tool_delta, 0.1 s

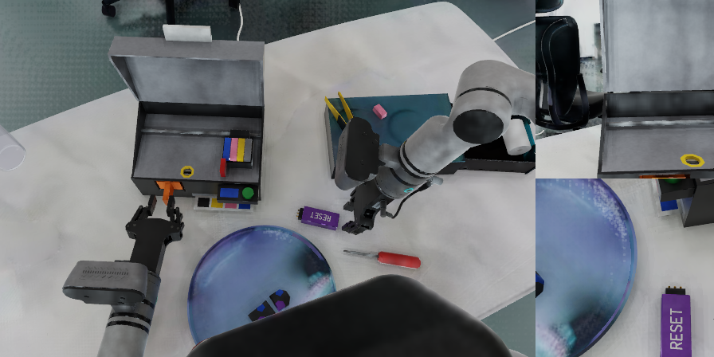R 146 669 237, -26 96 -5, 16 10 98, 36. L -181 640 247, 4 28 96, 100 0 -5, 27. Camera 725, 0 91 42, 100 0 0

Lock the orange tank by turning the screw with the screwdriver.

R466496494503518501499 L500500500500500500501
